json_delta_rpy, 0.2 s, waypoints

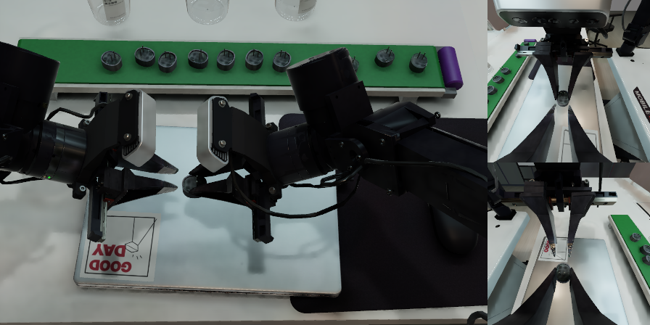R 307 8 120, 0 85 -53, 100 0 0, 23. L 305 46 133, 4 -86 -51, -100 -5 0, 20. Camera -2 -4 724, 48 -5 -87, -2 -100 5

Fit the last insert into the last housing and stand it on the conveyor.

{"right": {"position": {"x": 31.3, "y": -23.7, "z": -5.9}, "rotation": {"roll": -0.5, "pitch": 0.0, "yaw": -8.4}, "grip": 0.00}, "left": {"position": {"x": -4.2, "y": 42.7, "z": 13.6}, "rotation": {"roll": -1.1, "pitch": -0.4, "yaw": 11.7}, "grip": 0.49}}
